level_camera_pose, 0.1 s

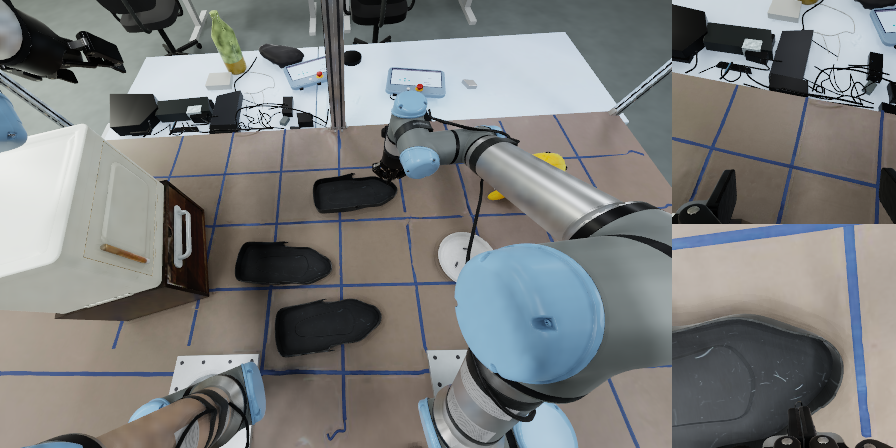R 150 694 473, 0 100 0, 100 0 -8, 3. L -472 270 453, -17 74 65, 97 0 25, 88. Camera 798, -5 91 41, 100 5 0
R538674368500600500600500492003 L382568363483574565597500525088

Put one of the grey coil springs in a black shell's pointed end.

R533687372500600500599500489000 L382567363483574565597500525088
